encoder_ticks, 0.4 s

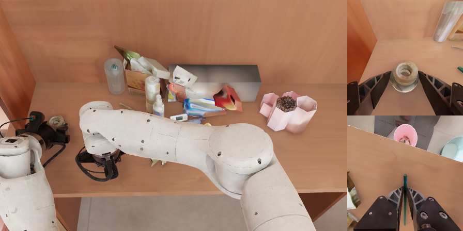R joints -11 -95 -10 -62 -29 -33 66, 449 134 14, 18 4 -98, -27 96 -1, 6. L joints 72 -93 -117 -85 36 36 -45, 571 309 11, 81 -11 -58, -14 -99 0, 58. Camera 3 -6 849, 59 -5 -81, -3 -100 4
1922,967,1936,1341,1720,1674,2801,6,2867,992,714,1077,2454,2460,1537,58

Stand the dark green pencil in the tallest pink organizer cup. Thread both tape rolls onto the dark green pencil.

1928,968,1943,1337,1736,1669,2814,0,2864,995,720,1069,2459,2478,1530,17
